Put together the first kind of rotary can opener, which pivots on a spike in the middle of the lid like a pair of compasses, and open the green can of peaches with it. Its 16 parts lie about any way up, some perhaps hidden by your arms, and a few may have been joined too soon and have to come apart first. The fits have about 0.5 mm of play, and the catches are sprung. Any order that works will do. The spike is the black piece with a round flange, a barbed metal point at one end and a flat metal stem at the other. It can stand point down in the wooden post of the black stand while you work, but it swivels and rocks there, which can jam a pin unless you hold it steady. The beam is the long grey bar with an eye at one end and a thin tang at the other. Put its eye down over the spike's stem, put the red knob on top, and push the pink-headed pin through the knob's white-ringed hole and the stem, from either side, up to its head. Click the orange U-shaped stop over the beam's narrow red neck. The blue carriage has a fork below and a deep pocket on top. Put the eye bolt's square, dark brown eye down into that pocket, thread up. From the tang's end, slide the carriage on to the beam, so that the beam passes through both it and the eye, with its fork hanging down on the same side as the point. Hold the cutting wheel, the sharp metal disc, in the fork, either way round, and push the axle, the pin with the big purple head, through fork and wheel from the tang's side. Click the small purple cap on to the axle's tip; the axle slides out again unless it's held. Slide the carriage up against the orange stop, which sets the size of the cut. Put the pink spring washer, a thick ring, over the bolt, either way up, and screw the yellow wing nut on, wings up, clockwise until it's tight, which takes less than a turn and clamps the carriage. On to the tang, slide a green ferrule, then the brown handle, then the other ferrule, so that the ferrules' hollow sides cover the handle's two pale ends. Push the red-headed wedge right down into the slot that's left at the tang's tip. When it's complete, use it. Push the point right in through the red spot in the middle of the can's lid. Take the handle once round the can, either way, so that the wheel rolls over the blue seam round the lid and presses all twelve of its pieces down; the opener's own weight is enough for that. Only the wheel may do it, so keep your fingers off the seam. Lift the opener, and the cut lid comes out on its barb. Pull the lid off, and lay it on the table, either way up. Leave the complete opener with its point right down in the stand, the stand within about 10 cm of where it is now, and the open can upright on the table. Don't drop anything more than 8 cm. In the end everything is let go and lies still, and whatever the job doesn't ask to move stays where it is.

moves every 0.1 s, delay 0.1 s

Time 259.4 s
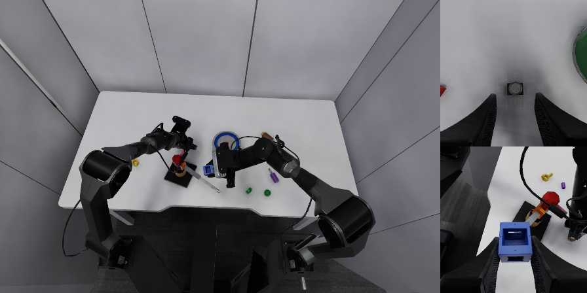C560 R494681328431572507493483598029 L475723381521587544589501455037

R500501498 L502509506
R500501498 L503510506
R500501498 L503511506
R500500498 L503510506
R500501498 L502508505
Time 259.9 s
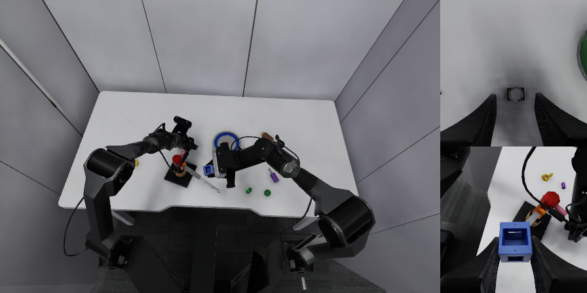C560 R494681328431572507493483598029 L475726383521587544589501455037

R500501498 L502505504
R500500498 L501504503
R500501498 L501504502
R500500498 L501504502
R500501498 L501504502
R500501498 L501504502
R500500498 L501504502
R500501498 L501504502
R500501498 L501503502
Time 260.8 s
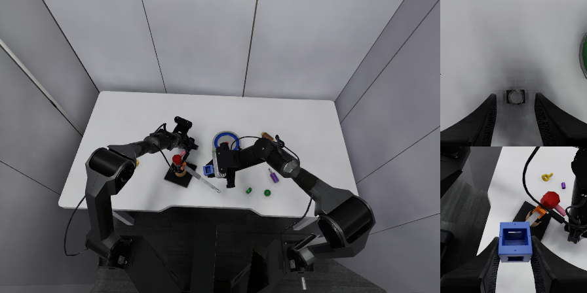C560 R494681328431572507493483598029 L475727383521587544589501455037

R500500498 L501503502
R500501498 L501502502
R500501498 L501502502
R500500498 L500502501
R500500498
R500501498
R500501498
R500501498
R500501498
R500501498
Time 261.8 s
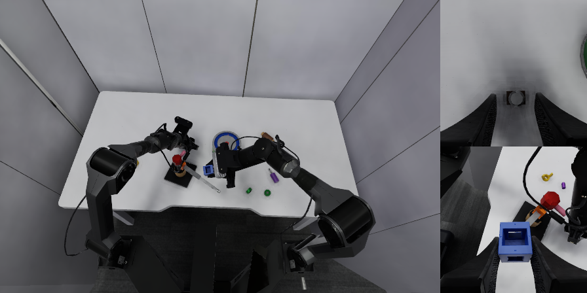C560 R494681328431572507493483598029 L476727384521587544590501455037

hold
L501500500499500500463
L501500500499500500463
L500500500499500500477
L499501498499500500485
